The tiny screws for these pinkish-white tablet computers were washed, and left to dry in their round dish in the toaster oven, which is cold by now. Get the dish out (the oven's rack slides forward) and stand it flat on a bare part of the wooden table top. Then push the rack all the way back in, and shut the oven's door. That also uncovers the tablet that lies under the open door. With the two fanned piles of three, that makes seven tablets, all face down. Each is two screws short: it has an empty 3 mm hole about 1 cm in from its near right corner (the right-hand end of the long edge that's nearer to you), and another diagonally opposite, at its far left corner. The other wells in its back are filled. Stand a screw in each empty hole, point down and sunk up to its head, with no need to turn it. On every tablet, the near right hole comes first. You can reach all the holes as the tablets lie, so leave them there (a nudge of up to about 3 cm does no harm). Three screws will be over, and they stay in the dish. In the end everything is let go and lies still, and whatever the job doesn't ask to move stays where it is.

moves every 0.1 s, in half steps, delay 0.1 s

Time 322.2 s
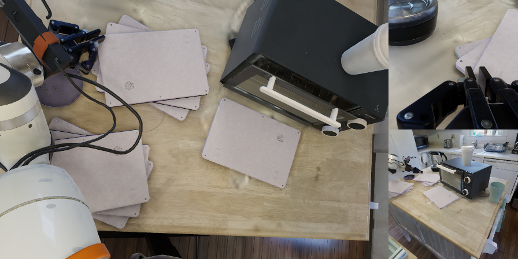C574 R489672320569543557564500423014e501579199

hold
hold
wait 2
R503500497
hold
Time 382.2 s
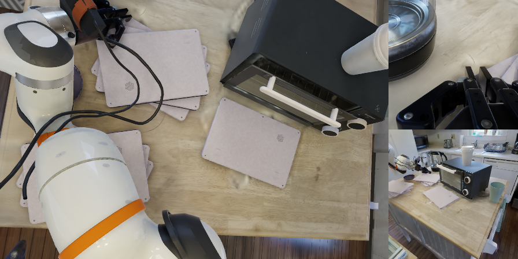C574 R504677336573548549556501417014e510597207

R493482495494500508500
R487470490489500515500
R474460482479500528500
R466454476473500539500
R461452470468498546500
R460454466467496547500
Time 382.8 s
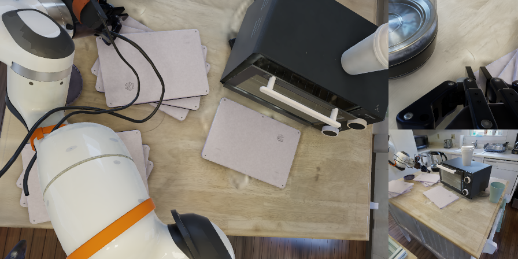C574 R501674335568559544554501416014e512592208

R470466468475494535500
R479480473484494521500
R486494478491494511500
R487502479492494507500
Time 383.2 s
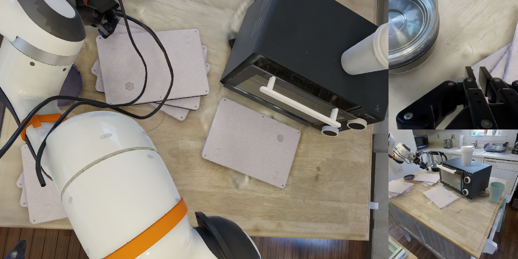C574 R498668334558573537553502415014e516583209

R490504482494492505500
R491498487495494504500
R497496487495496504500
R501498486
